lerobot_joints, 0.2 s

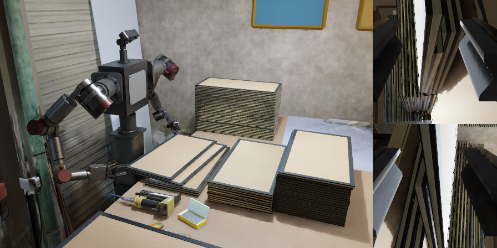R joints 45 -90 -67 -65 -54 -84 -60, 48 -240 59, 58 80 -16, 10 13 99, 38. L joints 118 90 -118 -40 58 -90 68, 129 387 57, 63 -76 -13, -8 10 -99, 38. Camera 935 -1678 932, -32 88 -34, 94 34 0
{"right_j1.pos": 44.8, "right_j2.pos": -89.9, "right_j3.pos": -67.4, "right_j4.pos": -65.2, "right_j5.pos": -54.1, "right_j6.pos": -84.3, "right_j7.pos": -60.2, "right_grip.pos": 47, "left_j1.pos": 118.3, "left_j2.pos": 90.1, "left_j3.pos": -117.7, "left_j4.pos": -39.6, "left_j5.pos": 58.4, "left_j6.pos": -89.8, "left_j7.pos": 68.5, "left_grip.pos": 46}

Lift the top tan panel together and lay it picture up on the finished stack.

{"right_j1.pos": 45.2, "right_j2.pos": -90.8, "right_j3.pos": -68.0, "right_j4.pos": -66.5, "right_j5.pos": -54.8, "right_j6.pos": -82.6, "right_j7.pos": -59.5, "right_grip.pos": 46, "left_j1.pos": 118.0, "left_j2.pos": 90.9, "left_j3.pos": -117.1, "left_j4.pos": -41.2, "left_j5.pos": 58.6, "left_j6.pos": -88.3, "left_j7.pos": 67.6, "left_grip.pos": 46}
